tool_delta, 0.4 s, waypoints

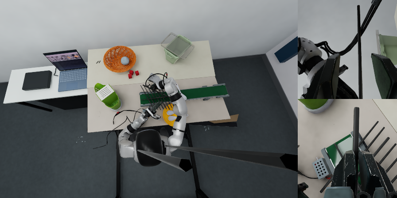R 3 776 328, -64 76 11, 39 19 90, 5. L 68 804 230, 74 -20 64, 0 95 30, 37. Camera 987, -1 95 30, 100 1 0

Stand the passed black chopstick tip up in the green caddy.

R503499495500501501495 L502501517500500499499
